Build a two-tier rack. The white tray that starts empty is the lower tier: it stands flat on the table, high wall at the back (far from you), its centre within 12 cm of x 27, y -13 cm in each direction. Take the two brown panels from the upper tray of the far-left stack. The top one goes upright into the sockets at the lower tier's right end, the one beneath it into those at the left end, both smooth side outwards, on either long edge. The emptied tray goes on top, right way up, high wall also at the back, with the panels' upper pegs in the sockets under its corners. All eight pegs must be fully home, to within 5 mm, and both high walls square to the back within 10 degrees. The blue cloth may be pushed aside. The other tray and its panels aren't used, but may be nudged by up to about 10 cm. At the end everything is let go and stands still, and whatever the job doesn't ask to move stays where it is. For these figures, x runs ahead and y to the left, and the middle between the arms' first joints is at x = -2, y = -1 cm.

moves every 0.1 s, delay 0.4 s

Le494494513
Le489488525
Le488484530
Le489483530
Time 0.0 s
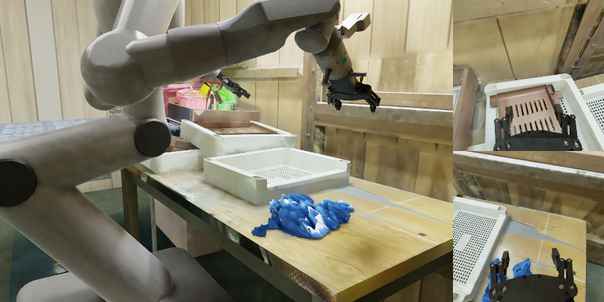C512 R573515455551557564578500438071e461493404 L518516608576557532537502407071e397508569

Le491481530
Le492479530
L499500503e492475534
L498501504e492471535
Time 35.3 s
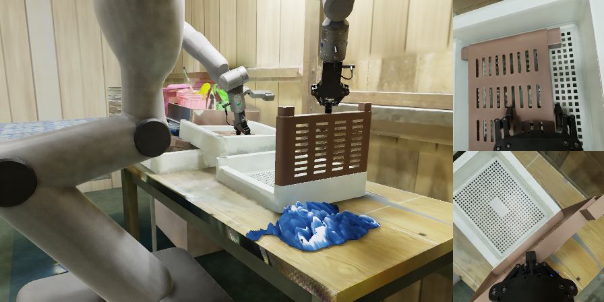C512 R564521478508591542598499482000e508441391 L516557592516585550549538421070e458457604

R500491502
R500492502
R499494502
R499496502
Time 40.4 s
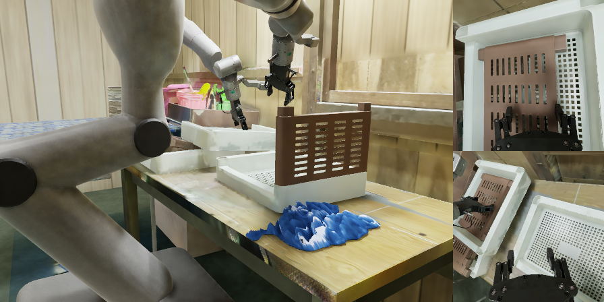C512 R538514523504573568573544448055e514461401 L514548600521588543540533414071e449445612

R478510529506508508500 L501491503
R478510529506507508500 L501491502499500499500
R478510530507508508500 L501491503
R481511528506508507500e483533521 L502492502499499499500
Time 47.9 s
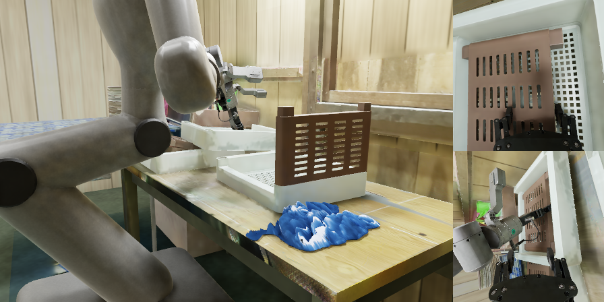C512 R499516553520545587514587452055e485500415 L513556601525589539539527412071e445451613

L496499507
L496500506
L496501506
L496501506
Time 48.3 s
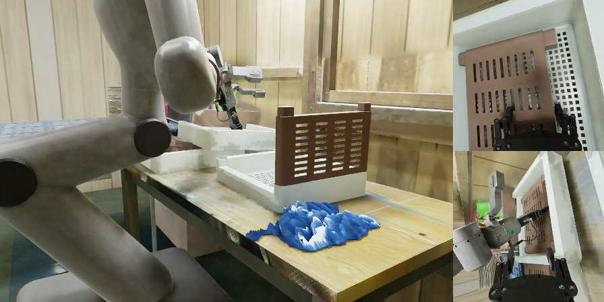C512 R499516553520545587514587452055e485500415 L512556603526589538539527412071e443450614

L496500506
L496500506
L496500506
L496501506
L495498507501495501500
L493495507500491501500
L495489508500494501500
L496485509
L496484509
L496484510
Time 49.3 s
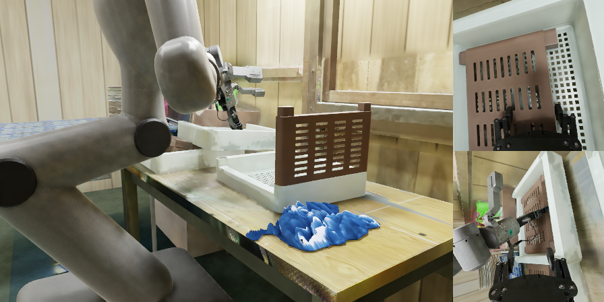C512 R499516553520545587514587452055e485500415 L512555603525589538542526413071e443450614

L496484511502498501500
L496484511502498501500
R501506513 L496484512
R502512527 L496484512
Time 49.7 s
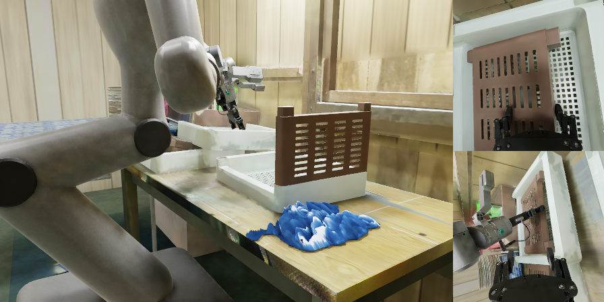C512 R499516553520545587514587452055e485500415 L512550603524589538543525413071e441447615

R501511522 L496490511
R501510522499499500500 L495490512
R502514529 L495487513
R501510523500499500500 L495490512
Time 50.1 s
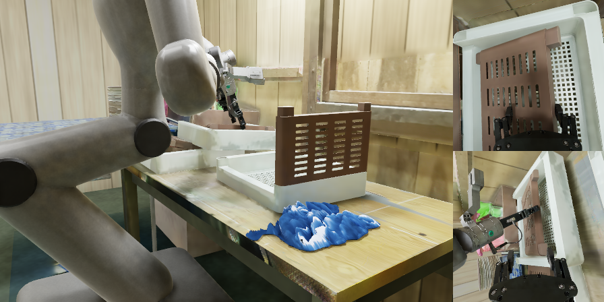C512 R499517556520544587514587453055e485501418 L512544604524589538544525413071e439444616

R501510520 L495491513
R501511522500499500500 L495490513
R500511523 L495490513502498501500
R500507514e495504513 L495494512502498501500
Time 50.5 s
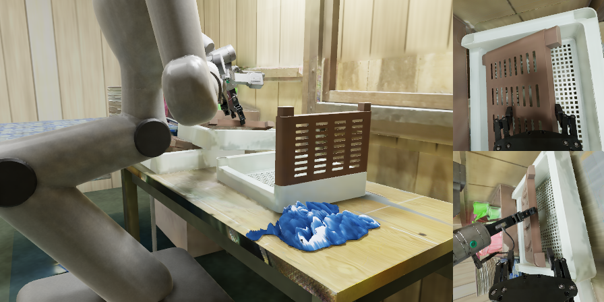C512 R500521566519545587514587452055e485506429 L512540605524590538544525413071e437442617

R499506511e495504510 L495496512502498501500
R501506511500499500500 L495495512502498502500
R501506511 L495495512502498502500
R500505510 L495496512
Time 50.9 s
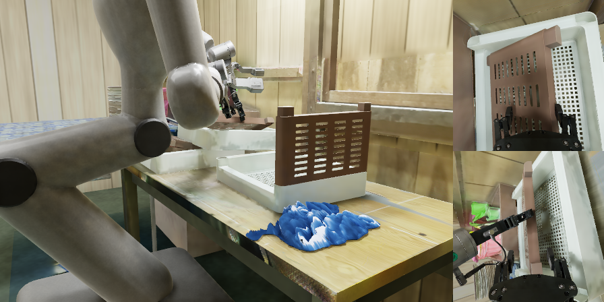C512 R501525574519545588515587453056e485508436 L511537607524590537544524413071e435440618

R499505508 L495497511
R499505507 L495497511
R499504506 L495497511
R499504506 L495497511
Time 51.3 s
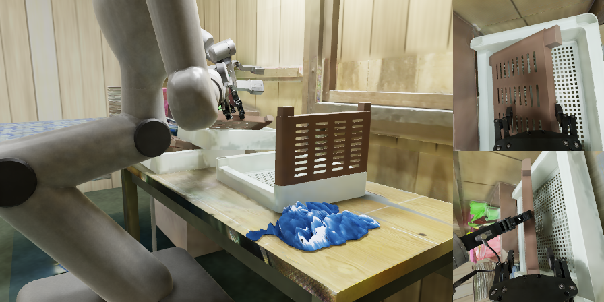C512 R501526578518545588515587453056e485509440 L511535607524590537543525413071e435439618

R499504506 L495497511
R499504505 L495498511
R498502503 L495499511
R498502501 L495499510
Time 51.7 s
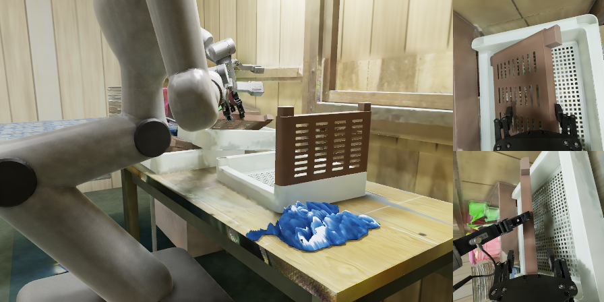C512 R502528580518545588515587453056e485509442 L511534608524590537543524413071e434439618

R498502501 L495499510
R499502501 L495499510
R499502501 L495500510
L495500510
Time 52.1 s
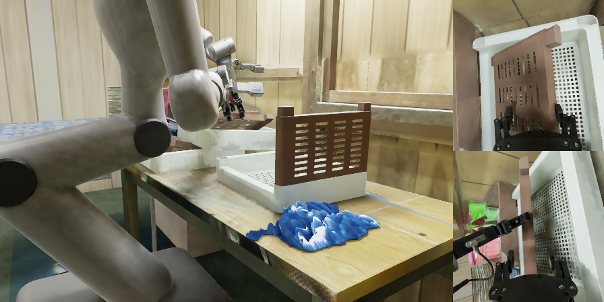C512 R502528582518545588515587453056e485510444 L511534608524590537543524413071e434438618

L495500510
L495499510
L495499510
R502505510 L495500510
R504509520501499500500 L495500510
R505511524 L495500510
R506511523501500500500 L495500510
R504509521 L495500510
R504509518 L495500510
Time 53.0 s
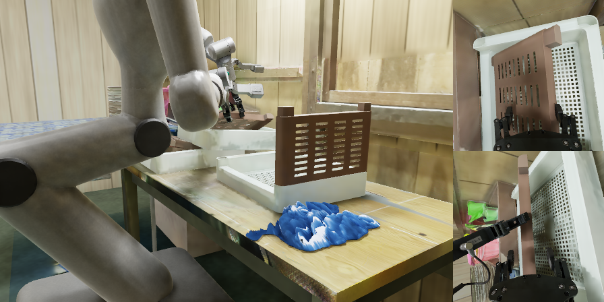C512 R502530585518544588516587453056e485510446 L511533608524590537543524413071e434438618

R504508516 L495500510
R504507515 L495500510
R502504509500501500460 L495500510
R500501503500500500460e506498502 L495500510
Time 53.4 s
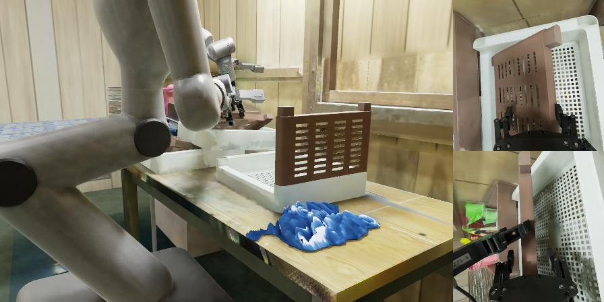C512 R504534594517543589516588454056e485510454 L511533608524590537543524413071e434438618

R500500500500500501460e507498499 L495500510
R502500499500500500476 L495500510
R502500499500501500476 L496500510
R502500499500501500476 L496500510
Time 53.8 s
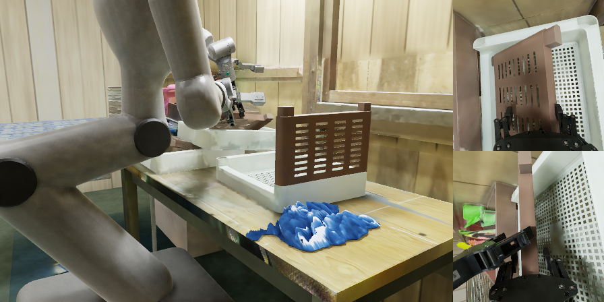C512 R504536599517543589516588454035e486510459 L511533608524590537543524413071e434438618

R502500499 L504494504501499500500
R502500499 L512487499499500500500
R507493493 L510477510
R510485487 L506471519
R512479485e514497485 L501469525500500498500
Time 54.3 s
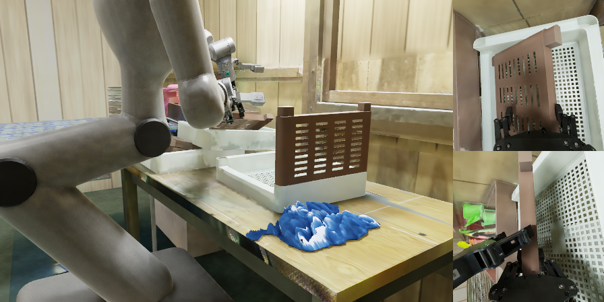C512 R504536599517543589516588454026e487509459 L511533608523590537544525413071e433438618

R506486491e512497490 L501480515
R509482489 L489488506498503493500
R511476483 L475491500496508488500
R512479487 L476494502496505491500
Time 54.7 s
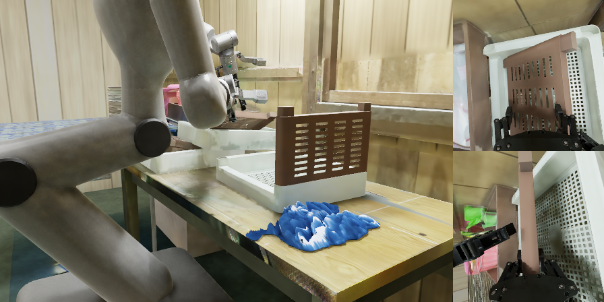C512 R507533595517544588515587454026e489509456 L513525613523590537543525413071e430435618

R511479487 L476497498496505492500
R512475482 L473497495496508488500
R512479486 L475500496496505491500
R511481484499500498490 L476501495496505492500
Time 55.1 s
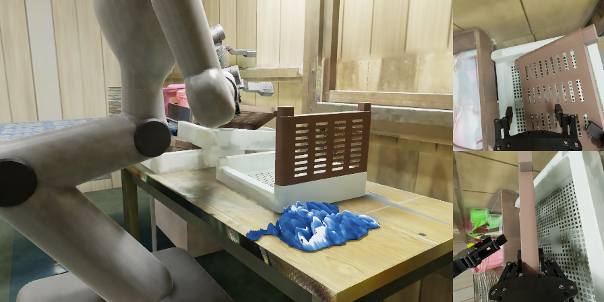C512 R511527589518544588515587454026e493508451 L507521616535588533540518410071e414435620

R510478479496499497490 L474500492496507490500
R511476480497499496490 L472503494495505492500
R510477479495499495490e505496492 L477505485497504492500
R509479474491500494490e507496494 L479507476498505490500
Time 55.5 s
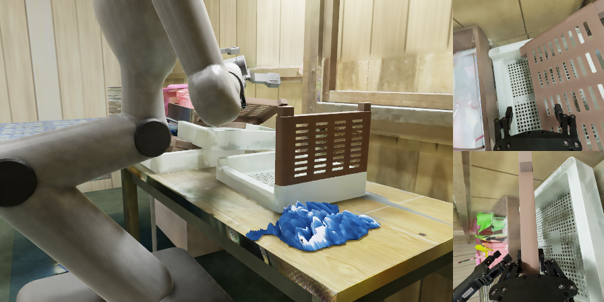C512 R516520583518544588515587453026e496506446 L499519615550583525533509406071e392439616

R509478475492500493490 L478509470497505491500
R508478475492499492490 L481513473499505491500
R509477473490499492490 L485516473501506489500
R508478477491499493490 L486518475500505491500e498489499
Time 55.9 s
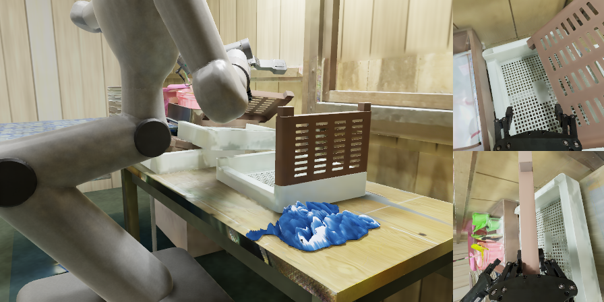C512 R520513573520551583520581445026e500504442 L490520611563575517524502403071e374443607

R508479480493499493490 L482516473499503493500e502486502
R507482479492499493490 L479515471500504494500
R506482478491499493490 L476514469499504494500
R503486488495499495490e523482497 L484510482499501497500
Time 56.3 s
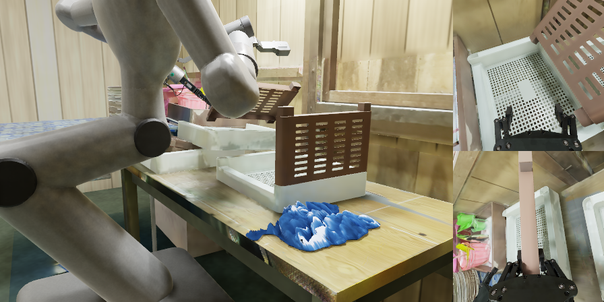C512 R524506562525561575528570434026e505501440 L484524600576564512516499401071e365442600

R500491493495499495490 L484509482500501499500e510494509
R496496491492499494490 L484505474501502496500e516495514
R499493489490499491490 L480510466499503497500
R500494494494499493490e536442503 L487508478
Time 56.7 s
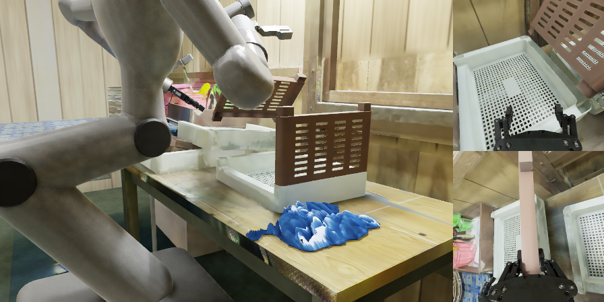C512 R527500554530568567534558426026e513494439 L477528589583555508511498401071e366438601

R500494495494499493490 L491507477499501500500
R494498493491499493490 L493504470500501498500
R495496492490498491490 L493506461499502498500
R498495496494498493490 L495505475
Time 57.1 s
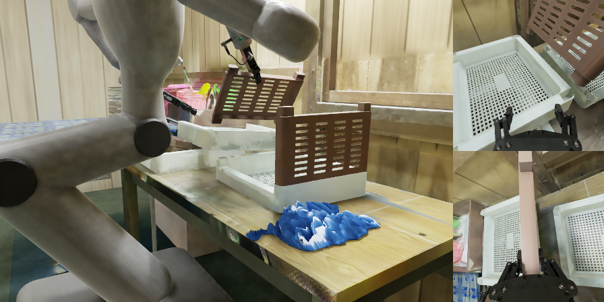C512 R525499550534572560537548421026e531473439 L471530580586551507508499400071e371438605

R498499498495499494490 L501508475
R494506496491499494490 L506511472
R495505496490499492490 L507513462499502499500e523544503
R498509500490499492490 L508520466499501502500e513544494
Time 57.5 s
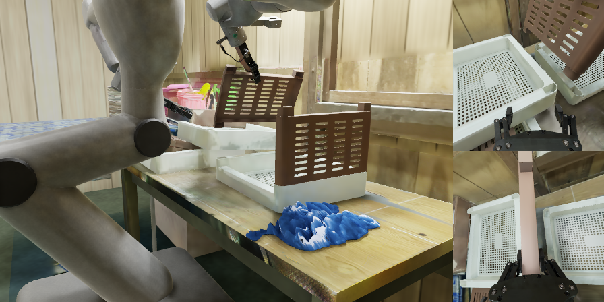C512 R524499548540576552541536416026e540450446 L468532569587548506508500400071e380445611

R497515503490499492490 L508528475499498505500
R496517504491499493490 L511525477498498505500
R498511503494499495490 L509516486499499503500
R500511502495500496490 L508513488500499502500
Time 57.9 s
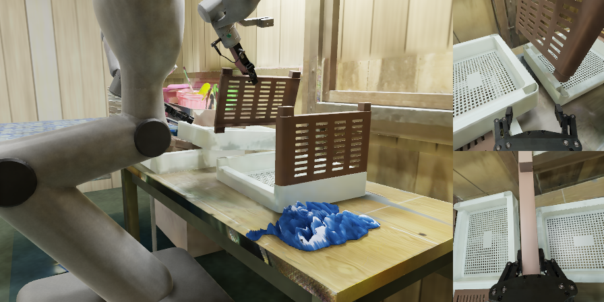C512 R521502546546578543544522413026e541435457 L471536558587548506507500400071e391457614

R500513501496501497490 L507515490500499503500e505519492
R499512501496500497490 L507512489499499503500e501517491
R499510500497500498490 L505511493
R500508500498500498490 L505508494500499501500
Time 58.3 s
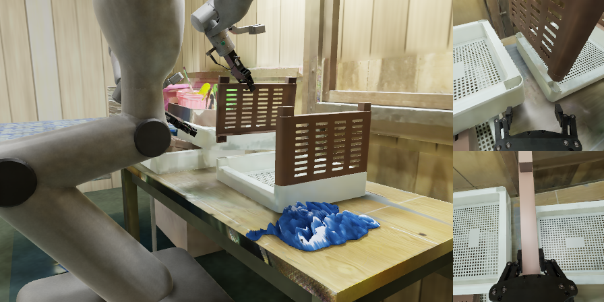C512 R519508547551578535547509412026e538426471 L474545551584553507510499400071e398471611

R501507500498500499490 L504507496
R500506500 L503506497500500502500
R500505500498501499490 L503505497e493506494
R500505500 L504504497e491507493
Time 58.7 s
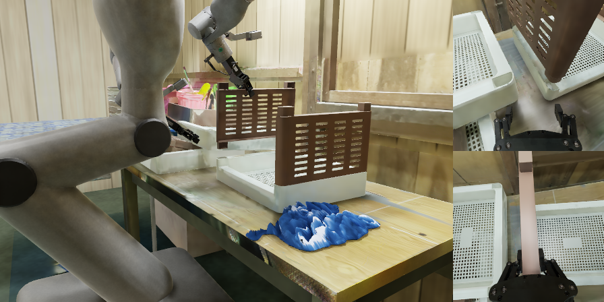C512 R518512548554578532547504412026e535426478 L476550547582556508511499401071e400477609

R501504500498500499490 L502505498500499501500
R501504500 L503505498
R500503500 L502502498
R500502499 L501501500
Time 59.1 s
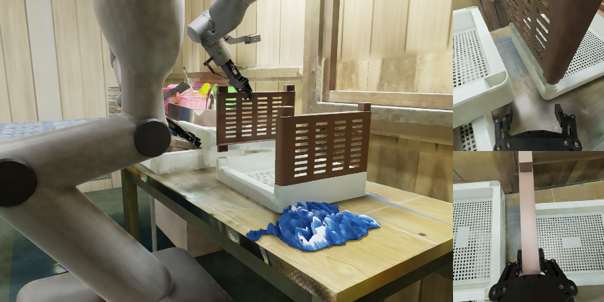C512 R518514548555578530547502411026e534426480 L477552545581558508511499401071e400480607

Le495501498
Le495501498
hold
hold
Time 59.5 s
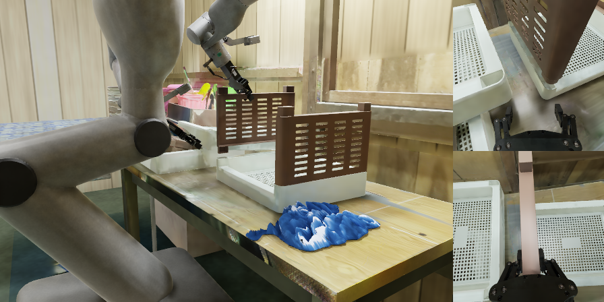C512 R518515548555578530547500412026e534426482 L478554544581558509512499401071e399482606

hold
hold
R500503499
R500505499
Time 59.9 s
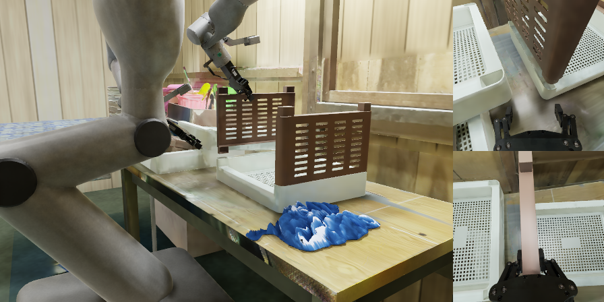C512 R518515548555578529547500412026e534426482 L478554544581559509512499401071e398482605

R500506500
R499503501
R499503501
R499504501
R499506500501500500490
R499504501
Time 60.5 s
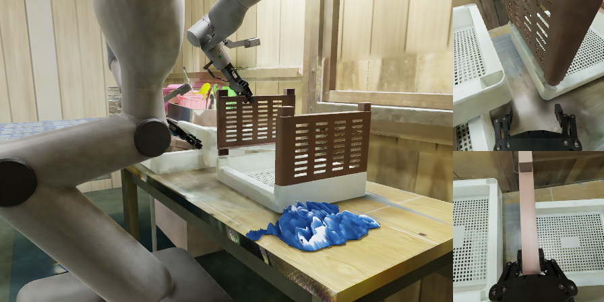C512 R518517548555578528546500411026e534427482 L478554545581558509512499401071e398482605

R500503501
R500502502
R500503501
R499503502
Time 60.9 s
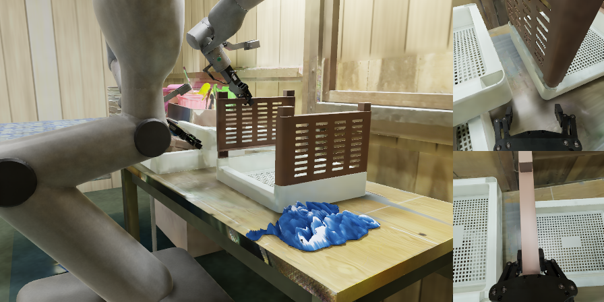C512 R518519547556578529546500411026e534428483 L478554545581558509512499401071e398482605

R498503502
R500500500
R500500500
R499499500
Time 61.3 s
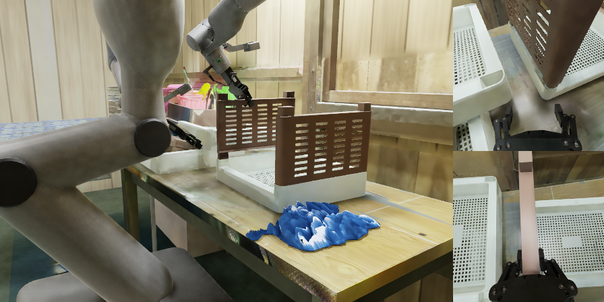C512 R518520548556578529546500411026e534429483 L478554545581558509512499401071e398482605

hold
hold
R498498500
R498496501
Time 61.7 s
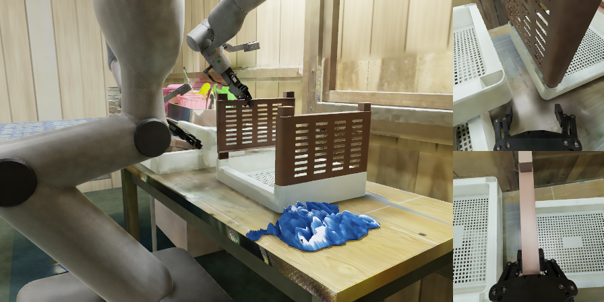C512 R518520548556578529546500411026e533429483 L478554545581558509512499401071e398482605

R498496503
R497497505
R498498503
R499499502
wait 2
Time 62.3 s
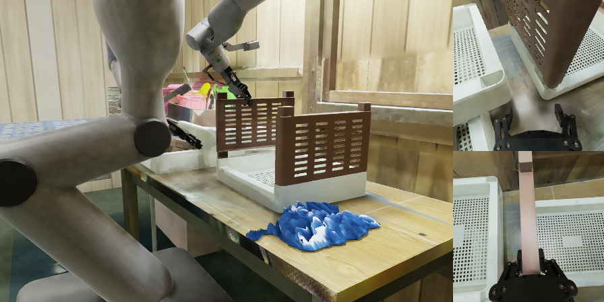C512 R517519548555578529546500411026e533429484 L478554545581558509512499401071e398482605

R500500501
R500502502
R500503502
R500504501
R501504500
R500504501
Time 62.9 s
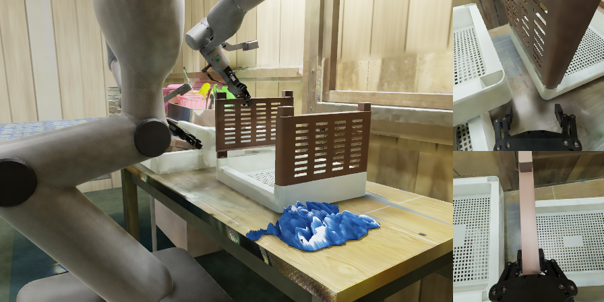C512 R517519549555578529546500411026e533429484 L478554545581558509512499401071e398482605

R500505501
R500506500
R500506499
R500506500
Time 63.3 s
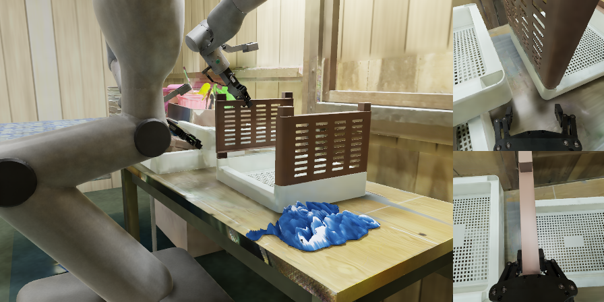C512 R517520549555578529546500411026e533430485 L478554545581558509512499401071e398482605

R501506500
R501506499e503511496
R501506499501500500490e504512495
R500507498
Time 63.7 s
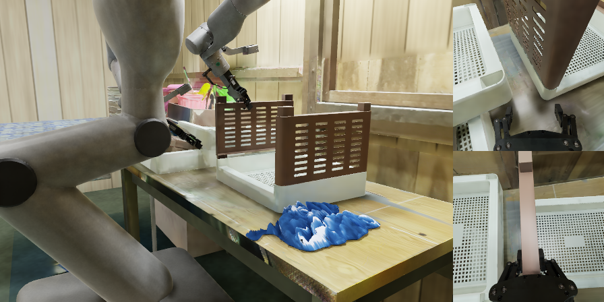C512 R517522549555578529546500411026e533431485 L478554545581558509512499401071e398482605

R500505499
R500502499
hold
hold
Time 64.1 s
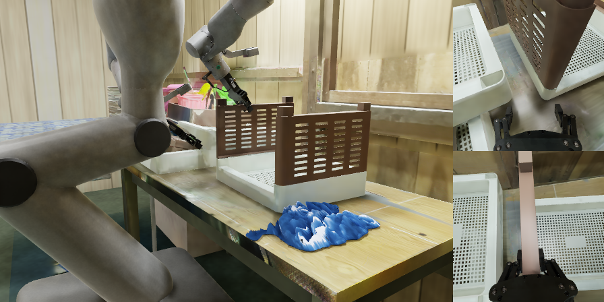C512 R517524549556578530546501411026e534434484 L478554545581558509512499401071e398482605

R500501500500500500526 L494489508500501498500
R499500500500500500526 L489477516500502495500
R499499500500500500522 L486473521501502495500
R499499500500500500506 L492483514501501497500
R505479509501500497500 L489477518500502495500
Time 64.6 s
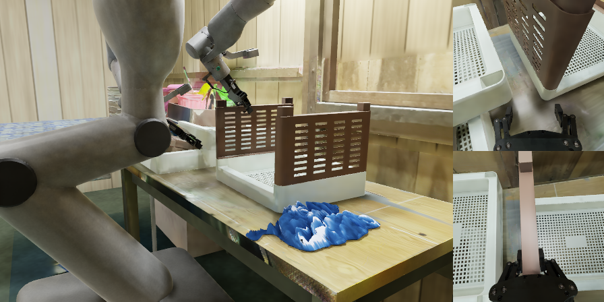C512 R517525549555578530546501411027e534435484 L478553545581558509511499401071e397480606

R510459517503499494500 L484463525500504492500
R505466531503498497500 L480471533501503496500
R495486535499499502500 L482482530501504499500
R492496538499499505500 L483485529501504500500
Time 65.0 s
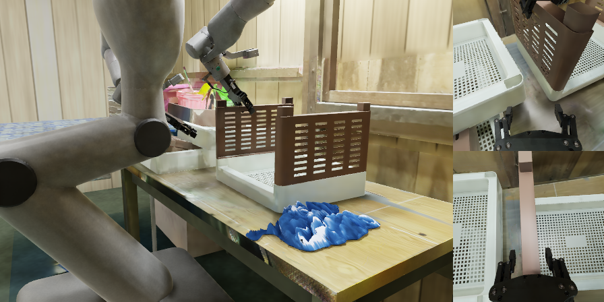C512 R517524549556578529546500411050e533434485 L473544552585552506508499400071e390468610

R494498526500499503500e497512509 L489490521
R495503524499500504500 L489492523501503500500
R495507530498499505500 L486491527500506501500
R495509534498500505500 L482492536502505502500
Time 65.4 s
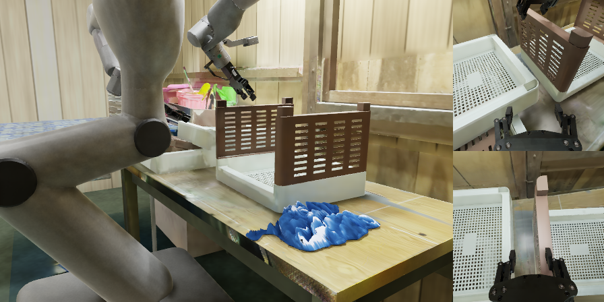C512 R519515560557577530547500412050e531428489 L466533562588547500501498400071e380447610

R496506522498500503500 L491494523502502501500
R502515512499500503500 L490494523502502501500e499479494
R510527508499500503500 L486492526501505501500e500475492
R513534507499499503500e502540494 L481494532501506502500
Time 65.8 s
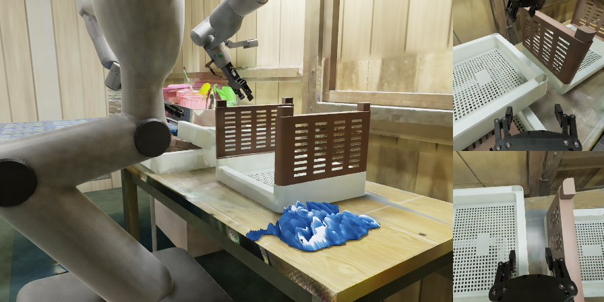C512 R517516572552580529548501412050e529435492 L460530571587549493494498400071e374432606

R508523504e502538492 L488495522501504501500
R506526501498501503500 L489495522502503501500
R510529506499500503500 L485493525500505502500
R514534506e496531495 L482492532501505502500
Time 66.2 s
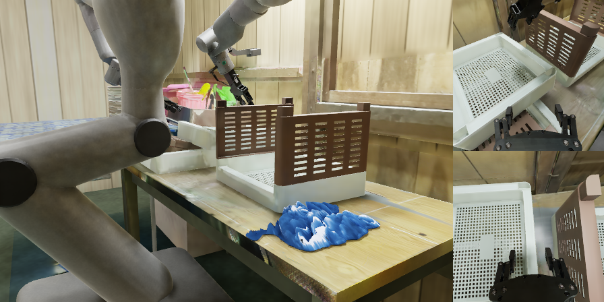C512 R519523578549582529549502413050e527442495 L455527581586550488487499401071e372422603

R509524502499500501500e496528494 L489495523502503501500
R500512498499501503500 L488495522501504502500
L485492526500506502500
L483492532502505502500
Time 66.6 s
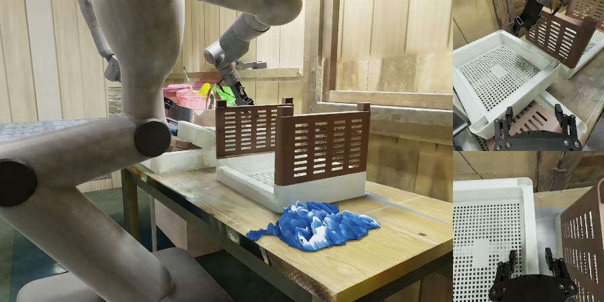C512 R524534580547584528550502413050e527453493 L449525591584552482480499402071e372416600

L489495521501503501500
Re499507498 L491496517501503501500
Re499508498 L492496516500503500500
L493496516501502500500
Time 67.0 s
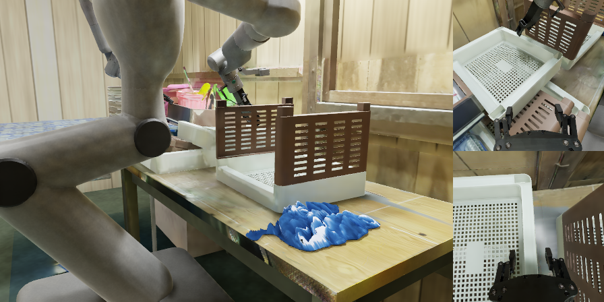C512 R525539580545585527549502413050e527459491 L443522600581555477473499404071e372412598

L494497512501502501500
L495497510
L496498509500501500500
L497498506
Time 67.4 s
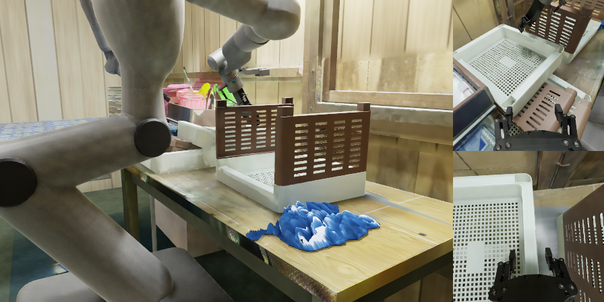C512 R525539580545585528549502413050e526461491 L438520608579556473468499405071e372412598

L499498505500501500500
L499499505
L498499506500501500500
L498499505
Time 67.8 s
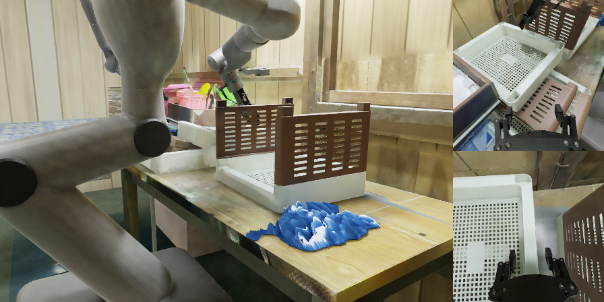C512 R525539580545585528549502413050e526461491 L436519611577557472466499406071e373412599

L500499504
hold
hold
hold
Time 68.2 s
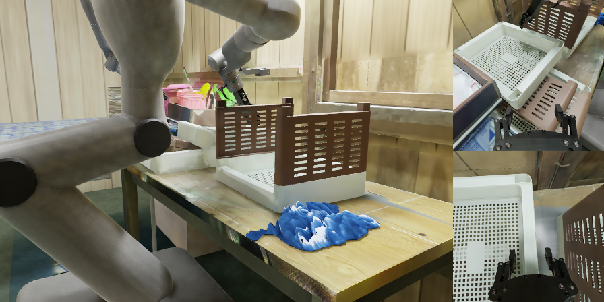C512 R525539580545585528549502413050e526461491 L435519613576557470465499406071e373412599

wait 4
R499511500
R498523500500500499500
R495527499
R494525498
R496521499
